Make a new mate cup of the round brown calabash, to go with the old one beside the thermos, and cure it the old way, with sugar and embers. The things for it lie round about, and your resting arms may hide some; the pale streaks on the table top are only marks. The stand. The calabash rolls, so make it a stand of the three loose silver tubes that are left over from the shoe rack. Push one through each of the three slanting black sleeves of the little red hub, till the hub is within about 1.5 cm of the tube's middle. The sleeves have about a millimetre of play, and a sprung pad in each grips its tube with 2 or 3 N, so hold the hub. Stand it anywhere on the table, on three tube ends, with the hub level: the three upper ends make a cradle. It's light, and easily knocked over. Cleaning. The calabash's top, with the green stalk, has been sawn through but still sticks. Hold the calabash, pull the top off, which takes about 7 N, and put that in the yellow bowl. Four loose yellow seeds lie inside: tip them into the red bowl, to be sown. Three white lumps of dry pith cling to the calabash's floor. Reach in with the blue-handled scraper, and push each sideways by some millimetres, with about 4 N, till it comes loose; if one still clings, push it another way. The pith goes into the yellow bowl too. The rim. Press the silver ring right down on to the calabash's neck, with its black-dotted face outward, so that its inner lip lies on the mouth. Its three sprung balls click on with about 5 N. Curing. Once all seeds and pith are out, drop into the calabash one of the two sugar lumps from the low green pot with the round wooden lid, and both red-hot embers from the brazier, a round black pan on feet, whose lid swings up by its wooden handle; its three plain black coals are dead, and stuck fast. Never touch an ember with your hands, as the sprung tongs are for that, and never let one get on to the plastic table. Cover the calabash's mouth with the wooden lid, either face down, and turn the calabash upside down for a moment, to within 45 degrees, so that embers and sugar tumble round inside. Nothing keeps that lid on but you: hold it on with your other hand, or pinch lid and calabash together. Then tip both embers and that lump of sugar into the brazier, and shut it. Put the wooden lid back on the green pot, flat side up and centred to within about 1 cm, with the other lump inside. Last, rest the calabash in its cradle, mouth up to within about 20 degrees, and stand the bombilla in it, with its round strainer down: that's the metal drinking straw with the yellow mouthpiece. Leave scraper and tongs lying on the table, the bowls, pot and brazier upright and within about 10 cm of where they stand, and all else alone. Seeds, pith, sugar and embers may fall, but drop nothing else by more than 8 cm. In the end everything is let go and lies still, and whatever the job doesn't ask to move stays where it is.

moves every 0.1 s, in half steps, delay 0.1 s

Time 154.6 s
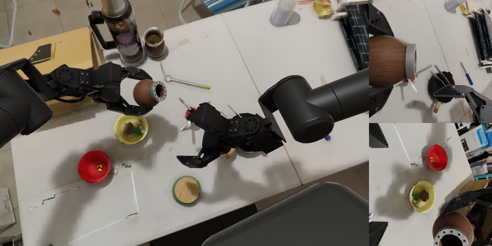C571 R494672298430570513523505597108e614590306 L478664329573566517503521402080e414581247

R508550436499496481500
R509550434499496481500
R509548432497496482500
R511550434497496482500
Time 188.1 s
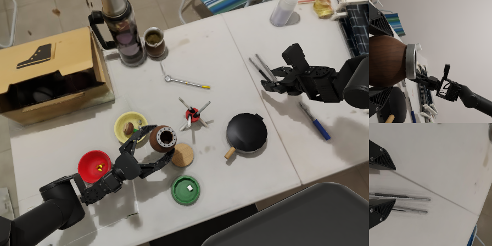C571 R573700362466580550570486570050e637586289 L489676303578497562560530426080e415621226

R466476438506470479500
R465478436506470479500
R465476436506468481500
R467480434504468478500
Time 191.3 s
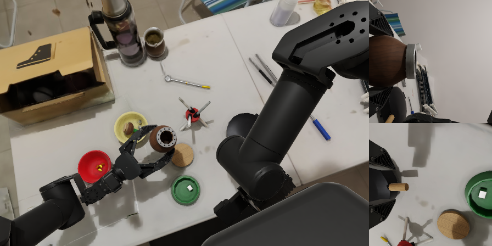C571 R537692289492591541429466561050e564583312 L489676303578497562560530426080e415621226

hold
hold
hold
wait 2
R498522508500498500485
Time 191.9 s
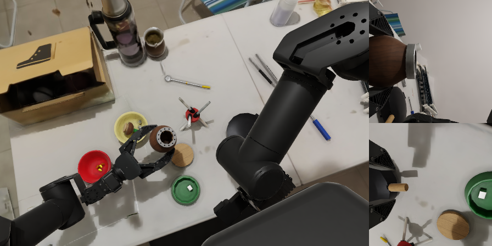C571 R537692289492591541429466562050e565585312 L489676303578497562560530426080e415621226

R495542517500498500485
R500554521500500500488
R503554520500500500495
R505554518
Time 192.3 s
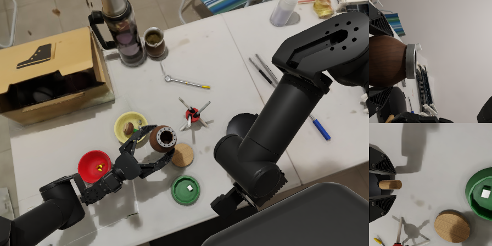C571 R534701293490590542429464560035e567590312 L489676303578497562560530426080e415621226

R503554520
R503532511499500498477
R506512502499500498477
R501502498500500500483
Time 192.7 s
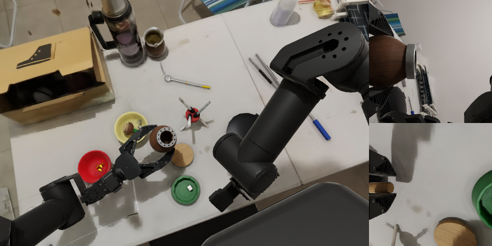C571 R535708296491591541428466561018e568594312 L489676303578497562560530426080e415621226

R500500500500500500494
R501500498500500500495
R501500498500498500495
R501502498500498500505
R501478498489500509500
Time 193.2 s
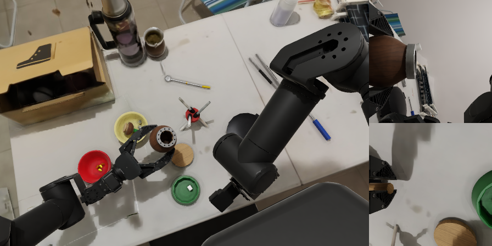C571 R535708296491591541428465561018e571591312 L489676303578497562560530426080e415621226

R501456498476500518500
R505440504472500523500
R508438507474500524500
R512438510474502524500
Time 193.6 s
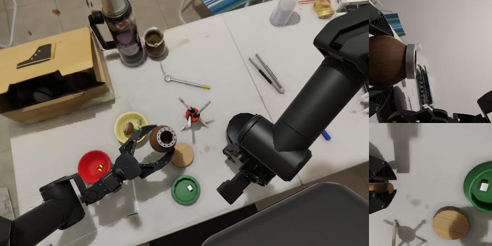C571 R534699295476594523433467566018e588577312 L489676303578497562560530426080e415621226

R514440515472502523500
R517442520472502523500
R520444523474502524500
R523446528475504522500
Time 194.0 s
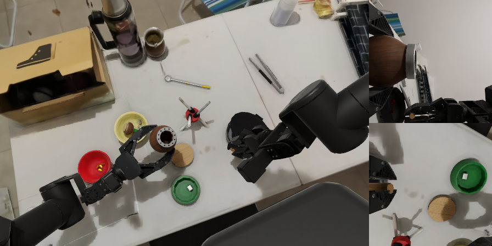C571 R536687297460591503438470573018e613562304 L489676303578497562560530426080e415621226

R525450530475504522500
R525452534474504524500
R527454537474504524500
R530458540475504522500
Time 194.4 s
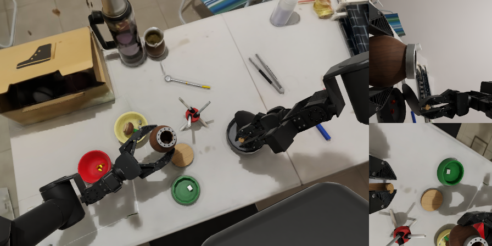C571 R539678300447584487442475578018e629561293 L489676303578497562560530426080e415621226

R533460543474504519500
R541460552474504517500
R545462559475506516500
R547470560476506512500
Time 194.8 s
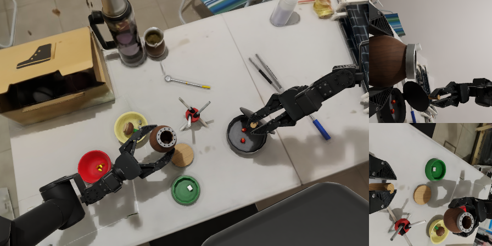C571 R547667309434569470447485584018e636567288 L489676303578497562560530426080e415621226

R547476560478504510500
R536486548483504508500
R536494548484504506500
R537494546481502507500
